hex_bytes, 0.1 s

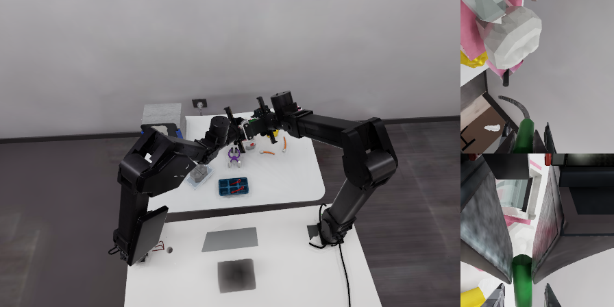R 77 771 536, -52 70 50, -32 -70 64, 29. L 55 771 525, 63 37 68, -31 -69 66, 12. Camera 931, -1 89 46, 100 2 0

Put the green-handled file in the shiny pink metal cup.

7FC8047FB800800800FFF800800800800800800FFF
